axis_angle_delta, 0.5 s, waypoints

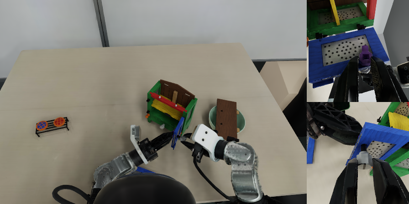R 305 -112 137, 54 68 -50, 84 -48 26, 17. L 324 -66 135, 49 -84 23, -23 14 96, 14. Camera 19 2 671, 63 -3 -78, -2 -100 2

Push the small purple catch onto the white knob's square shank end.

right position: 0.2 0.3 0.0; rotation: -0.54 -0.43 -0.73 0.2; gripper: 0.0
left position: 0.0 0.0 0.0; rotation: -0.21 0.32 -0.92 0.9; gripper: 0.0
